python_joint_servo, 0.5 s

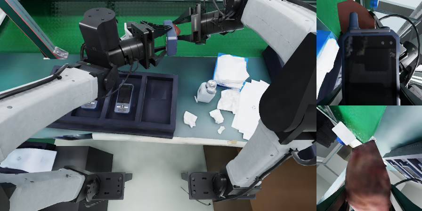R joints 0 113 96 -41 -59 81, 459 -64 204, 27 86 -44, -77 -9 -64, 42. L joints -19 88 50 26 38 -97, 387 -29 236, 54 -83 -15, 28 1 96, 54. Camera 47 -3 546, 40 -1 -92, 0 -100 1
right.servo_j([0.008, 1.976, 1.668, -0.710, -1.029, 1.413])
right.gripper.move(0.042)
left.servo_j([-0.328, 1.532, 0.876, 0.462, 0.667, -1.698])
left.gripper.move(0.054)

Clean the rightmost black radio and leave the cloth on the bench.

right.servo_j([0.032, 1.786, 1.486, -0.732, -1.035, 1.444])
right.gripper.move(0.000)
left.servo_j([-0.328, 1.529, 0.884, 0.469, 0.678, -1.693])
left.gripper.move(0.013)
